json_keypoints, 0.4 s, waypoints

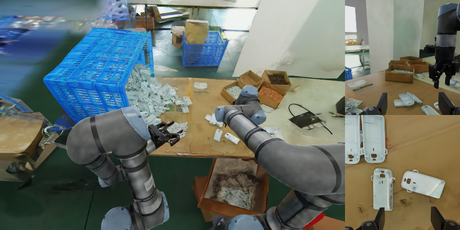R 553 -312 122, -1 0 -100, -34 -94 0, 64. L 448 30 250, 67 -74 -6, -74 -68 2, 71. Camera -61 47 982, 63 1 -78, 5 -100 2
{"right": {"points": [554.2, -312.5, 241.7, 567.4, -272.6, 121.8, 539.0, -351.6, 121.7]}, "left": {"points": [367.6, 118.6, 257.4, 415.0, -0.5, 251.5, 481.8, 60.8, 249.3]}}

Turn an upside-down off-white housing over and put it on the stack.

{"right": {"points": [550.8, -250.7, 242.8, 565.4, -211.3, 122.8, 534.6, -289.3, 122.7]}, "left": {"points": [373.3, 95.4, 226.1, 416.5, -25.3, 225.2, 485.3, 33.0, 224.7]}}
